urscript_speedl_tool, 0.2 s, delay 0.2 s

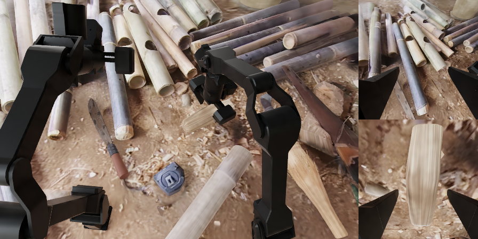R 100 676 475, -1 100 2, 51 2 -86, 86. L -196 440 481, 8 64 76, 100 -2 -9, 86. Camera 726, 0 84 55, 100 0 0

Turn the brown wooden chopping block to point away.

speedl(in_tool([0.001, 0.003, 0.040, 0.00, 0.00, 0.00]), a=5) # right
rq_move(1) # right
speedl(in_tool([0.000, 0.000, 0.000, 0.00, 0.00, 0.00]), a=5) # left
rq_move(0) # left
